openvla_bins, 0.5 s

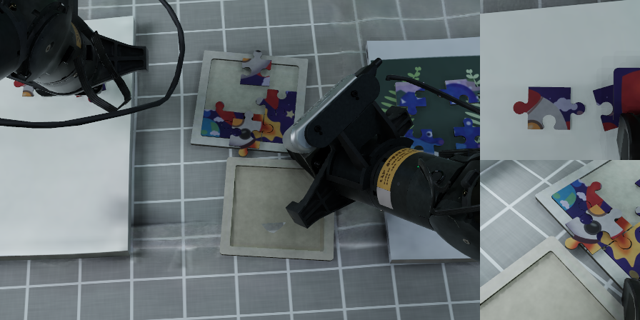R 60 -9 774, -54 -21 82, 71 -64 30, 0. L -150 -84 764, 2 5 100, 100 -1 -2, 8. Camera 711, -2 -43 -90

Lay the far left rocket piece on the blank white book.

128 128 128 128 128 128 0 84 135 128 128 124 122 6
